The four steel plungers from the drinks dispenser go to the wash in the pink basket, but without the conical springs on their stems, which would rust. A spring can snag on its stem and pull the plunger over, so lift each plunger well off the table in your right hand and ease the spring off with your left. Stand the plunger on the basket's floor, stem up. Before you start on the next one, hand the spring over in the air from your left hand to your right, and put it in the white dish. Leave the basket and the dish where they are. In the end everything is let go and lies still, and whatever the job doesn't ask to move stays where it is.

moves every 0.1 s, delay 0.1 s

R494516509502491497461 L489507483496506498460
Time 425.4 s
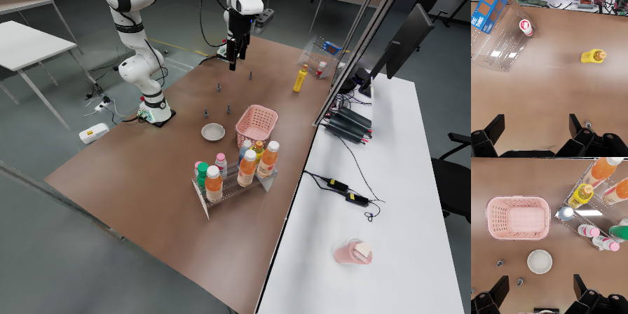C553 R511583421502600503459503409087e409544475 L647581660502600500463501407087e542547705

R488531518504481495461 L477514466492512497460
R480548529506472492463 L461522445487521495460
R470557536508467490479 L445527434483526494460
R464560541509465489494 L434529431481529493470
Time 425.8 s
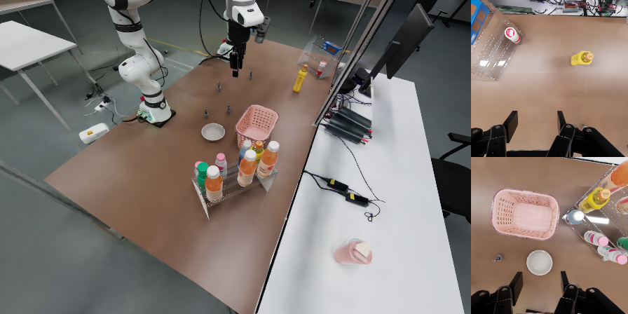C553 R511594425505600508482509402049e404543477 L644586645505599490449494414047e536545706

R461560543509464488500 L430530433480529493481
R462560543508463487500 L429531435480529492490
R464560544508463487500 L432531436480529492500
R466559544508464487500 L435531436480529492500
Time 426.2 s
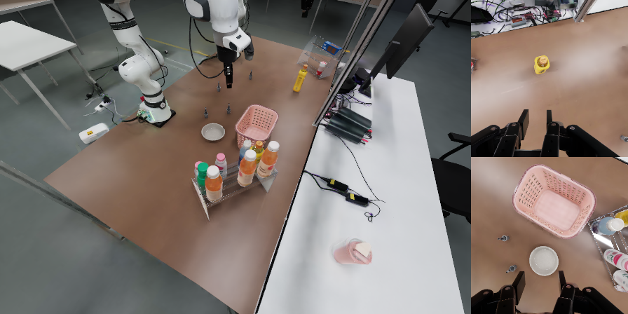C553 R502613436508598520521518404049e393541483 L626595621506595469426483435028e524541711

R468559544509464487500 L437530436480529492500
R470558542509464487500 L440529435480528491500
R471557541509464486500 L441528434480528491500
R473556541509464486500 L442527433480528491500
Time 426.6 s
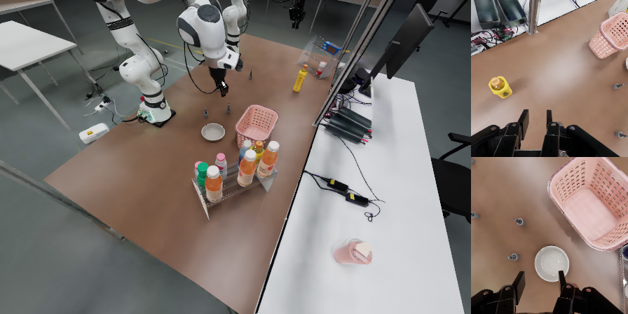C553 R494629446508595531553523418049e386541485 L611604601501588452411479460028e519540712

R473555541509464486500 L443526433480528491500
R474555541509464486500 L446526431481528491500
R474554540508464487500 L450528429481528491500
R476555539508464487500 L455527429482526492500
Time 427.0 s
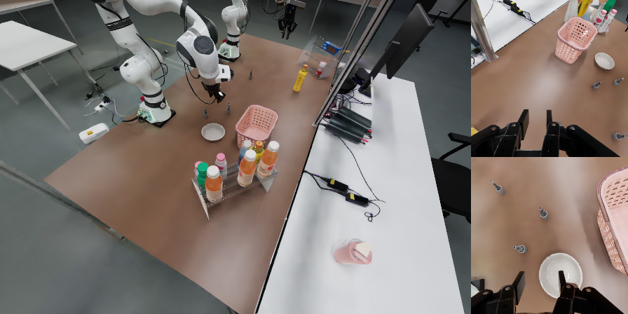C553 R484650458503590544585520451049e386541483 L590614578489575435402483497028e519541708

R477557538509464488500 L459527430482525492500
R480558537509464488500 L465522435484522493500
R481559535509464488500 L471517438485520493500
R484555532508467489500 L478511445486517494500
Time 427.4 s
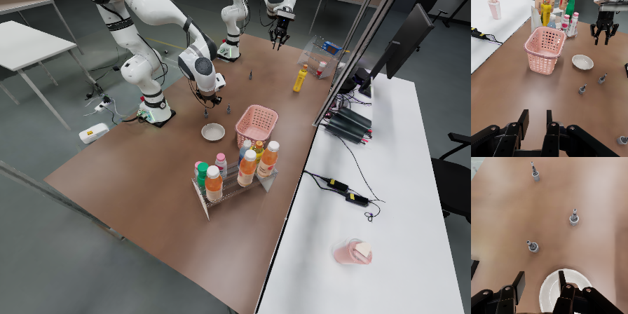C553 R477664468496586550598514484049e389541482 L577623562478567429403489520028e524543700

R487550529508470491500 L482507450487514495500
R491542525507475492500 L487504459489511496500
R494536522506480493500 L490502465491509497500
R497528518504485494500 L494499473493506498500
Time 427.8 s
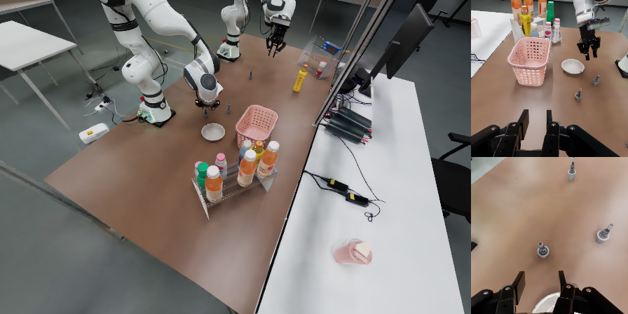C553 R472679476487583554599506515049e400542479 L570627551470562427407496535028e528546692

R498522516503488495500 L496497478494505499500
R500513511502493497500 L498494483495503499500
R502506508502496497500 L500493487495502500500
R503502505 L500492489496502500500
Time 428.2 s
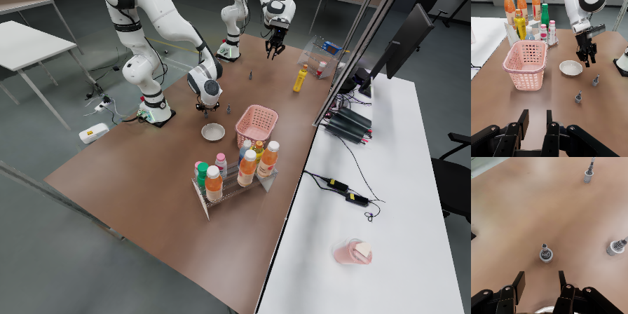C553 R470686480482582554596502527049e406543478 L568629547468560427408499539028e530548689

R504500504 L500493491496501500500
R504500503 L500493491496501500500
R504500503 L500494492496501500500
R503500503 L500495493
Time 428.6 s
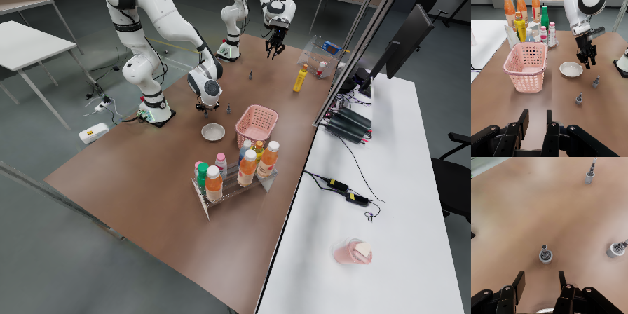C553 R470686480483582555596501528049e407543478 L568628545468559426408500540028e530548689

R502500502 L501497495
L501499497
hold
hold
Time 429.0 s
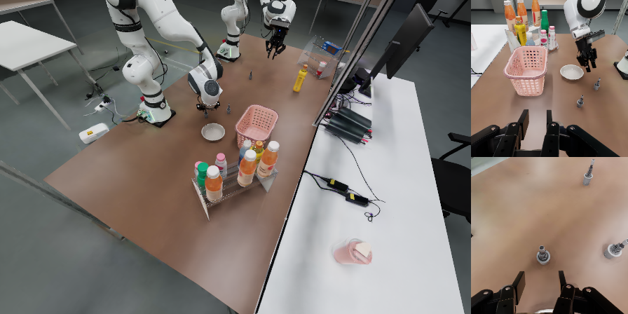C553 R471686481484582555596500528049e407543478 L569627544467557425408501540028e531548688

hold
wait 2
R497510506
R495520512
R493530518
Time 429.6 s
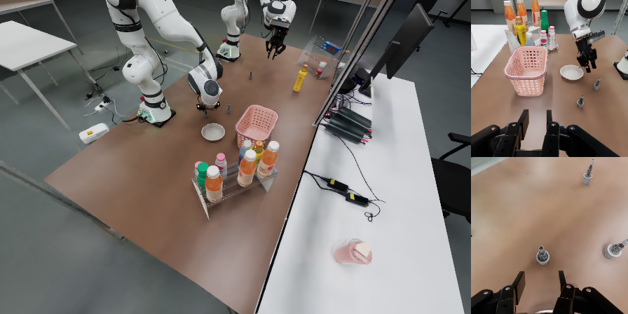C553 R471687482485582556596499528049e408543478 L568627544467557425408501540028e531549688

R491537521
R491539523
R492538522
R493534520
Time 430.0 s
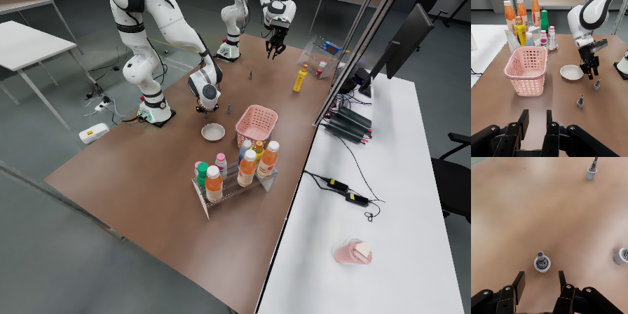C553 R468698489485582556596499528049e415545479 L568627544467557425408501540028e531549688

R495530517
R496523513
R497517510
R499510506
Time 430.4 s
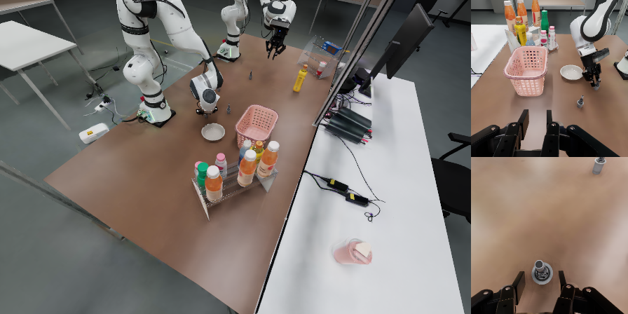C553 R466706493484582556596500528049e422548479 L569627544467557425408501540028e531549688

R501504503
R502501502
R503499501
R503499501
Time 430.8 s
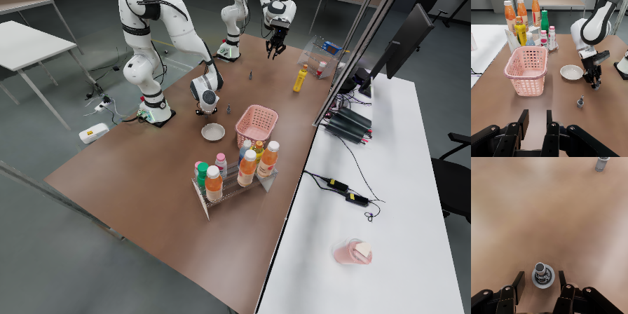C553 R466707494484582555596500528049e423548479 L569627544467557425408501540028e531549688

R502499501
R502499501
R502499501
R502499500
R502499500
R502499499
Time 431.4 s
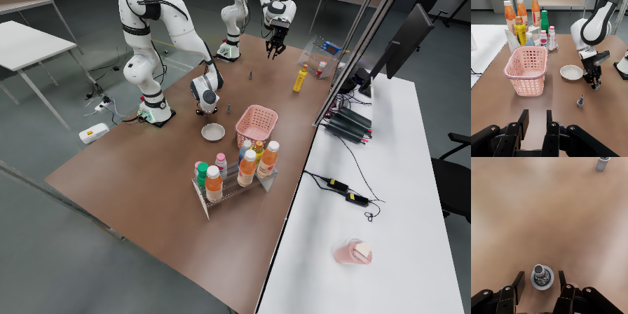C553 R466707494484582555596500529049e423548479 L569627544467557425408501540028e531549688

hold
hold
hold
hold
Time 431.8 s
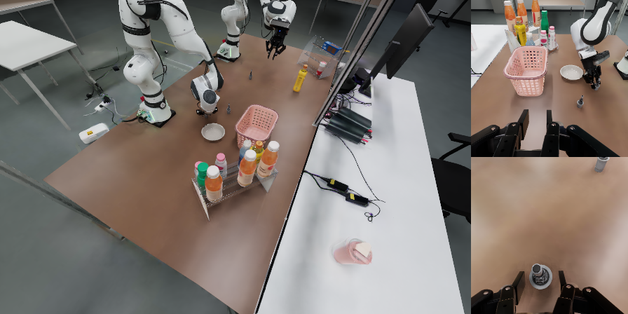C553 R467707494484582555596500528049e423548479 L569627544467557425408501540028e531549688

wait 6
R499499501500500501460
R499499501500500501460
R499499501500500501460
R499499500500500501468
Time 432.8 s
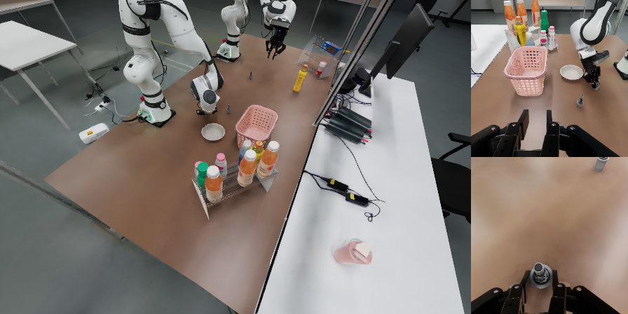C553 R467707494484582555596500528032e423548479 L568627544467557425408501540028e531548688

R499500500500500501468
R499500500500500501468
hold
hold
hold
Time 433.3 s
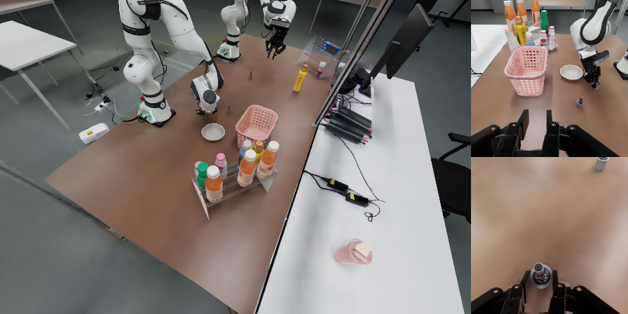C553 R467707494484582555596500528032e423548479 L568627544467557425408501540028e531548688

hold
hold
hold
hold
hold
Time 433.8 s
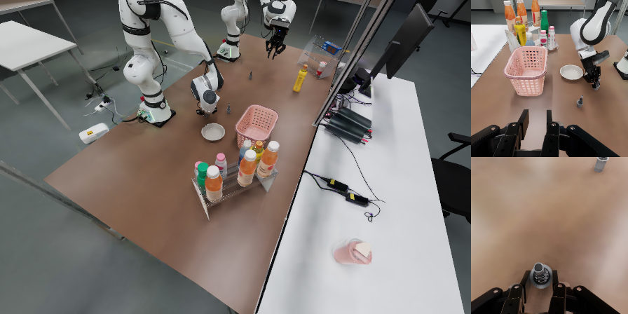C553 R466707494483582555596500528032e423548479 L568627544467557425408501540028e531548688

R501482499500503500490
R501464500500506500490
R512439504500510499490
R522417510500514497490
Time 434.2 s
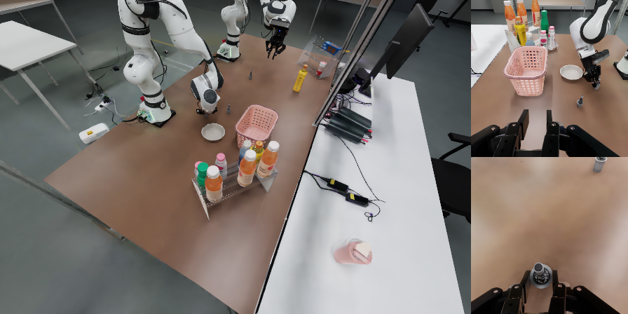C553 R467704494483581556597503526032e420547480 L568627544467557425408501540028e531548688

R542418520499516496490
R556427529499517496490
R568445536499516497490
R578461541500515498490
